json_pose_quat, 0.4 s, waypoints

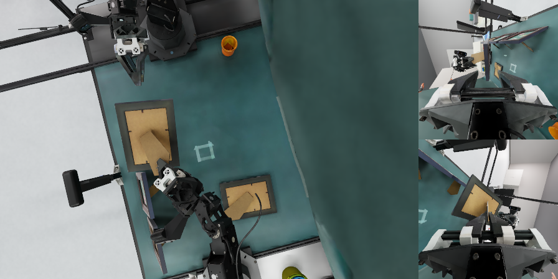R -83 -1 339, -49 75 -44, -27 35 90, 2. L -86 213 345, -19 -89 -41, -3 43 -90, 53. Camera 36 2 940, 1 4 -100, 97 -26 0
{"right": {"position": [-0.083, -0.001, 0.339], "rotation": [0.143, 0.257, -0.808, -0.511], "gripper": 0.002}, "left": {"position": [-0.086, 0.213, 0.345], "rotation": [0.088, -0.040, -0.840, 0.534], "gripper": 0.053}}

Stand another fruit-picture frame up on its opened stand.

{"right": {"position": [-0.086, -0.002, 0.339], "rotation": [0.147, 0.258, -0.807, -0.511], "gripper": 0.000}, "left": {"position": [-0.099, 0.146, 0.322], "rotation": [0.088, -0.020, -0.845, 0.526], "gripper": 0.052}}
